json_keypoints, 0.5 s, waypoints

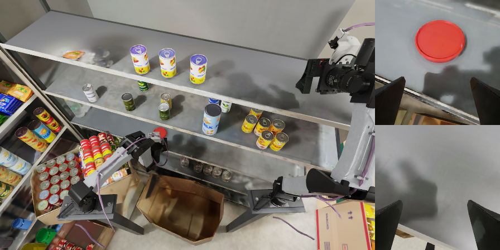R 272 -436 737, 84 3 -54, 3 -100 0, 87. L 438 164 61, 95 1 -31, 1 -100 1, 87. Camera -187 -7 1199, 55 -2 -83, -3 -100 0
{"right": {"points": [170.7, -439.4, 801.5, 270.0, -382.6, 737.0, 273.4, -489.5, 736.7]}, "left": {"points": [324.1, 162.9, 97.9, 439.1, 110.6, 61.7, 437.6, 217.6, 60.3]}}

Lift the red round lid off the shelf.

{"left": {"points": [363.8, 158.6, 69.6, 478.7, 104.8, 35.3, 479.4, 211.8, 36.9]}}
